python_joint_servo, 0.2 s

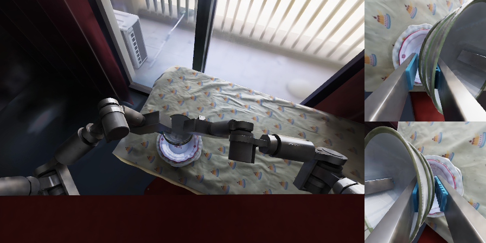R joints 136 -84 11 97 29 -73 -91, 340 -42 131, 34 39 -85, -1 -91 -42, 20. L joints -103 -92 147 -106 -14 89 -63, 338 65 131, 17 -41 -89, -1 -91 42, 20. Torso joints 237. Base. Head 0 62. Camera 61 0 749, 46 -1 -89, -1 -100 1
right.servo_j([2.369, -1.463, 0.198, 1.695, 0.500, -1.271, -1.589])
right.gripper.move(0.020)
left.servo_j([-1.806, -1.614, 2.560, -1.854, -0.244, 1.552, -1.103])
left.gripper.move(0.020)
torso.move(0.237)
base.move(0.000, 0.000, 0.000)
head.move(0.000, 1.083)

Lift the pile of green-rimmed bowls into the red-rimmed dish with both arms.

right.servo_j([2.365, -1.463, 0.194, 1.698, 0.494, -1.272, -1.584])
right.gripper.move(0.000)
left.servo_j([-1.801, -1.613, 2.563, -1.858, -0.238, 1.552, -1.105])
left.gripper.move(0.000)
